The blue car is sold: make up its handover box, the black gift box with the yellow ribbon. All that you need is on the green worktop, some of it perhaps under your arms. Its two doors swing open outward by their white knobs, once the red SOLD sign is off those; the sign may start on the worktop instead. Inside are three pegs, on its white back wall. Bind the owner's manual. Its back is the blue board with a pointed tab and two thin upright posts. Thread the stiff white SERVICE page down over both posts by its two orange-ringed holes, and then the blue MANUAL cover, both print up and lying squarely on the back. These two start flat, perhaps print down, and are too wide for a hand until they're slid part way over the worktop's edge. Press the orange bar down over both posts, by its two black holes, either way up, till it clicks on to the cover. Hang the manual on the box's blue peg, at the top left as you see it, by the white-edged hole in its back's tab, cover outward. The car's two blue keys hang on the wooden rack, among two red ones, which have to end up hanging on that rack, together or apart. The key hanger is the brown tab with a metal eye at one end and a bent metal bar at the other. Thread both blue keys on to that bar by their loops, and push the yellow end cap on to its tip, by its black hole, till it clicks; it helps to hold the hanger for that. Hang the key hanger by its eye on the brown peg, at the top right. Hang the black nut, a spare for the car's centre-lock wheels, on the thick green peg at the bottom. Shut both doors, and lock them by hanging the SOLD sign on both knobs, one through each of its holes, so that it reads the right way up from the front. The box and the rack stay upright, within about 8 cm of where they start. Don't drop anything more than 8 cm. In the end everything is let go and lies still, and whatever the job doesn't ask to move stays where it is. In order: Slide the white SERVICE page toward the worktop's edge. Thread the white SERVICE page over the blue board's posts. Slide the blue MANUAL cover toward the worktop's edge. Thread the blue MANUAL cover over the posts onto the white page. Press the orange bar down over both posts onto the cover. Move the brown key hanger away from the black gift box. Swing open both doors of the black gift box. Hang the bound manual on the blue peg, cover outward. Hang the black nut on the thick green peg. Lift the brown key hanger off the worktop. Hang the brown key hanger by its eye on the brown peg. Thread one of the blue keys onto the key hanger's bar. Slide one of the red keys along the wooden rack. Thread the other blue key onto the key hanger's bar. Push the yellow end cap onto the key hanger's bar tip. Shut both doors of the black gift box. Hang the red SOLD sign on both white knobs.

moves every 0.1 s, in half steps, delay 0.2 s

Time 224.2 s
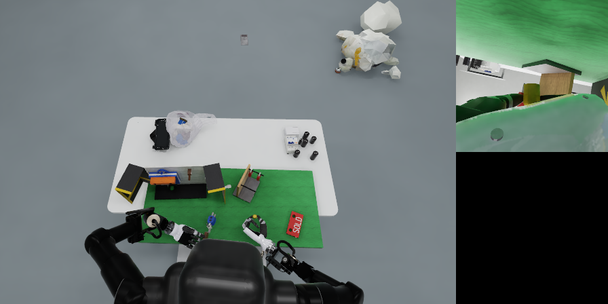C562 R533801318511553584401514504018e602749238 L476795294597476491524597498029e393727280

R482548498484512520490
R492558499493506511490
R500546500
R498526500
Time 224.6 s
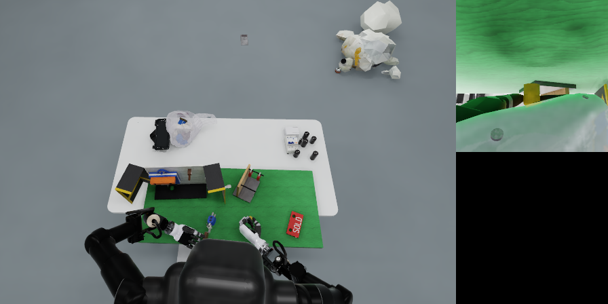C562 R530810318511564576401500514018e597755236 L476795294597476491524597498029e393727280

R498508502500500500520
R498500502500500500520e495504492
R498498502500500500515e495504492
hold
